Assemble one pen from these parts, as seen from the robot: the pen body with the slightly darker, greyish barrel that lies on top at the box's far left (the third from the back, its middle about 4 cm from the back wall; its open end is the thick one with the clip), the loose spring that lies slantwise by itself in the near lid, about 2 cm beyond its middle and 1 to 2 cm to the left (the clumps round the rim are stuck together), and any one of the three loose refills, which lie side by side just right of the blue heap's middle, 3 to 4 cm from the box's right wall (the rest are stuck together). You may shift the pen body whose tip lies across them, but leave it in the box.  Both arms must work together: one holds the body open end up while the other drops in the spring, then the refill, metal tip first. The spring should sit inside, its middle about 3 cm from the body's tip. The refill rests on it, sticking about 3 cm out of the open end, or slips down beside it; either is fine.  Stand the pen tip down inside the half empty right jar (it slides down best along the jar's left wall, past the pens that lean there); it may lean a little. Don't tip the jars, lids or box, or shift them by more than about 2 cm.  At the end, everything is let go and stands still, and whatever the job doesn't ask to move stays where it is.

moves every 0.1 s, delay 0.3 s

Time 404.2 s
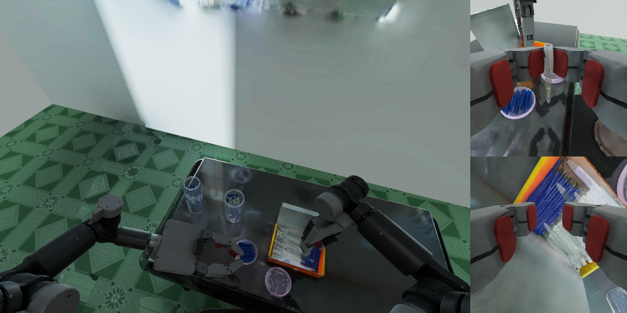C548 R576718328500600500409500458044e593612270 L507690310593537495494500400014e404613270 E500548

R501501497499476500481 Le499506491
R500502493499496500478e498502497 Le500506491
R499502493499500501500e497503496 Le500506491
R498502493498500501505 Le499506491
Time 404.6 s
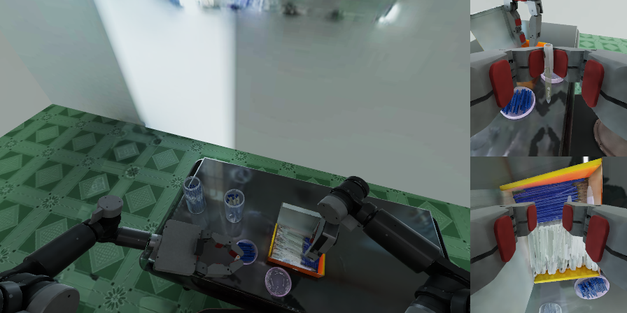C548 R576718328500600500451500413025e598612271 L507690309593537495494501400014e404613270 E500548

R499501494 Le499506491
R499501495499500501500 Le499506491
R499501495 Le499506491
R499501495499500501500 Le499506491
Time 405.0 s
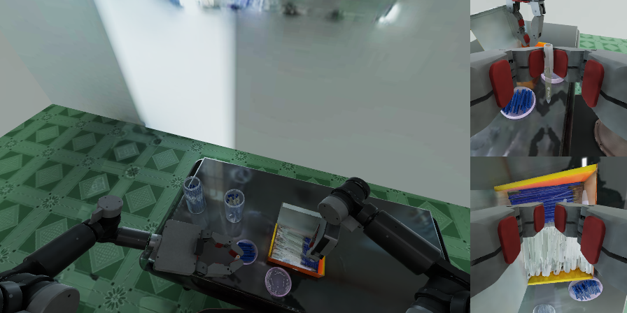C548 R576718325499600498451498413022e598612271 L507690310593537495494500400014e404613270 E500548

R499501496 Le499506491
R500501497499500500500 Le499506491
R499501497 Le499506491
R499501497499500501500 Le499506491
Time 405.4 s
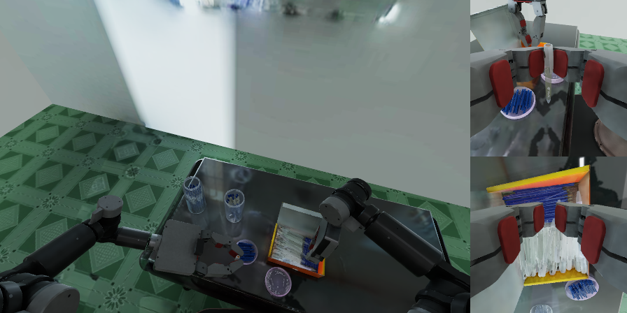C548 R575718323497600497451496413023e598613270 L507690310593537495494501400014e404613270 E500548

R499501497 Le499506491
R500501498 Le499506491
R500501498 Le499506491
R500501498499500500500 Le500506491
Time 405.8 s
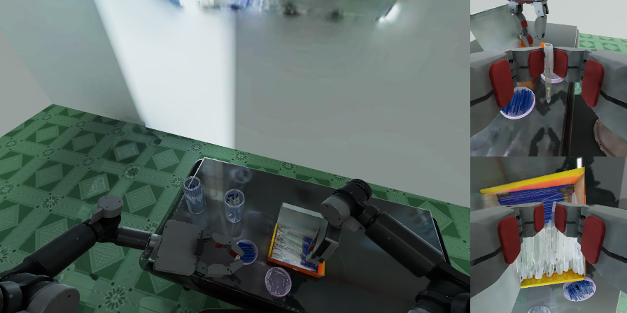C548 R574719322497600495451494413023e598613270 L507690309593537495494501400014e404613270 E500548

R500500498 Le500506491
R500500499 Le499506491
R499501497 Le499506491
R499501498499500501500 Le499506491
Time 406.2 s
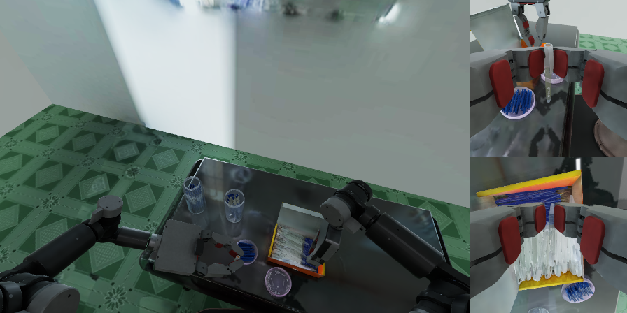C548 R575719320497600494451493413022e599613269 L507690310593537495494500400014e404613270 E500548

R500501498 Le499506491
R500500498 Le499506491
R499501498 Le499506491
R500501499 Le499506491
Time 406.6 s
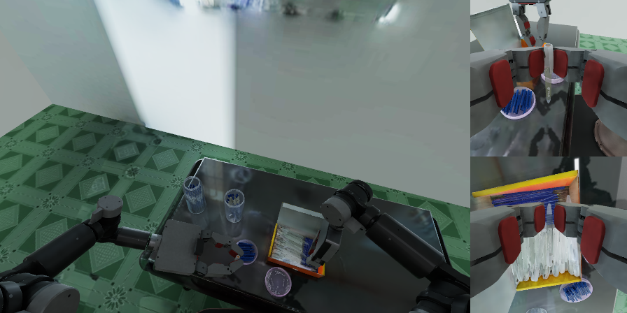C548 R574719319496600493451492413021e599613269 L507690310593537495494500400014e404613270 E500548

Le499506491
Le499506491
Le499506491
Le499506491
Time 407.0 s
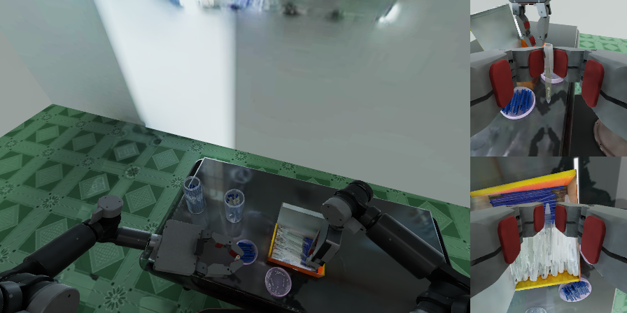C548 R574719319495600493451492413022e599613269 L507690309593537495494501400014e404613270 E500548

Le499506491
Le500506491
Le500506491
Le499506491
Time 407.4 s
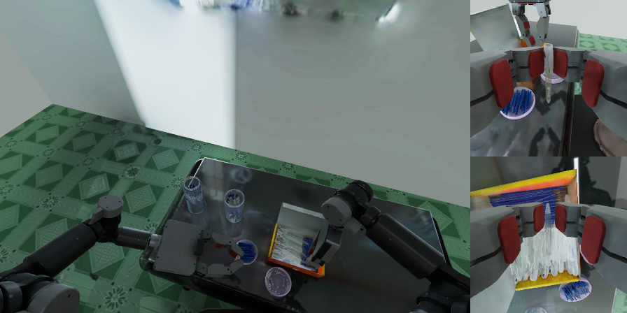C548 R574719319495600493451492413023e599613269 L507690309593537495494501400014e404613270 E500548

Le499506491
Le499506491
Le499506491
Le499506491
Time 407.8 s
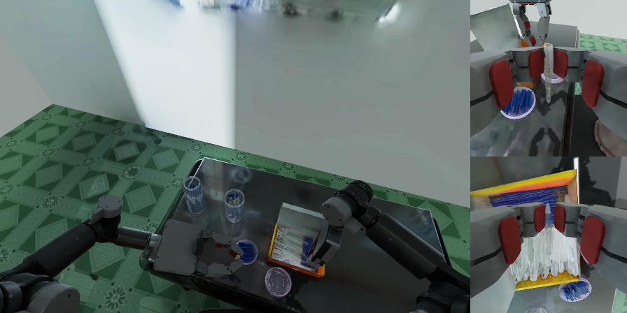C548 R574719319495600493451492413023e599613269 L507690310593537495494500400014e404613270 E500548

Le499506491
Le499506491
Le499506491
Le499506491
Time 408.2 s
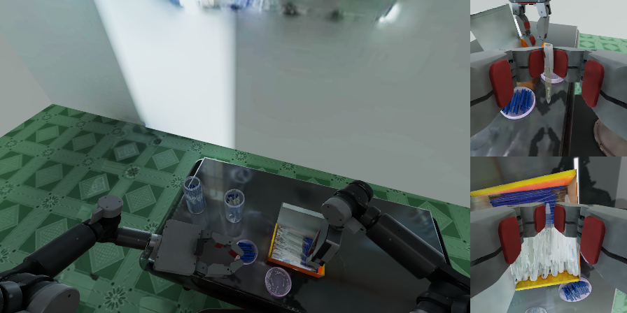C548 R574719319495600493451492413021e599613269 L507690309593537495494501400014e404613270 E500548

Le499506491
Le499506491
Le500506491
Le500506491
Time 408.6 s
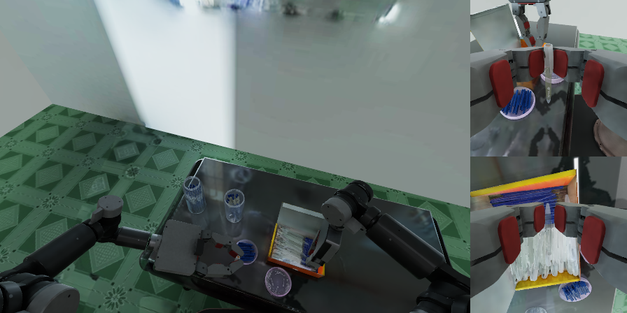C548 R574719319495600493451492413021e599613269 L507690309593537495494501400014e404613270 E500548

Le499506491
Le499506491
Le499506491
Le499506491
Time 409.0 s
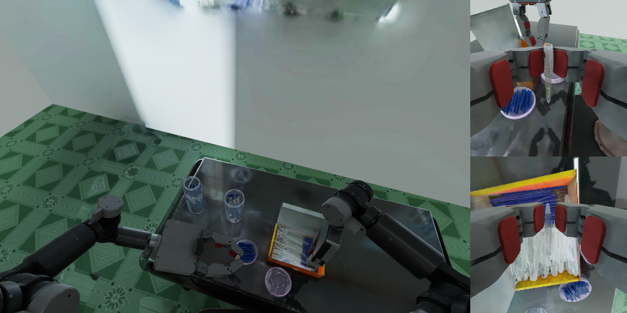C548 R574719319495600493451492413022e599613269 L507690310593537495494500400014e404613270 E500548

Le499506491
Le499506491
Le499506491
Le499506491
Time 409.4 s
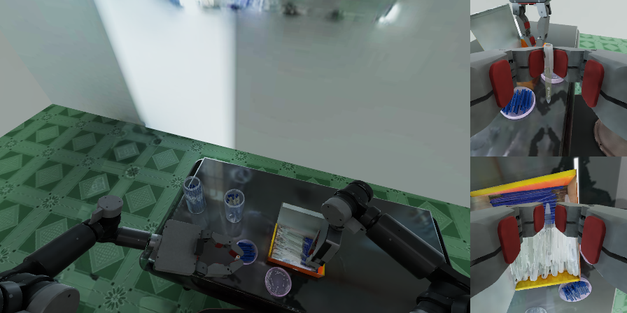C548 R574719319495600493451492413023e599613269 L507690310593537495494501400014e404613270 E500548

Le499506491
Le499506491
Le499506491
Le500506491
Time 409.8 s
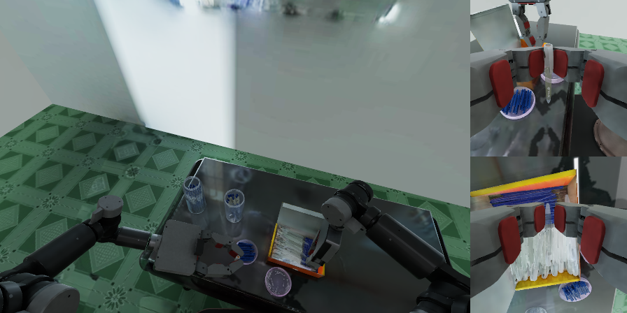C548 R574719319495600493451492413023e599613269 L507690309593537495494501400014e404613270 E500548

Le500506491
Le499506491
Le499506491
Le499506491
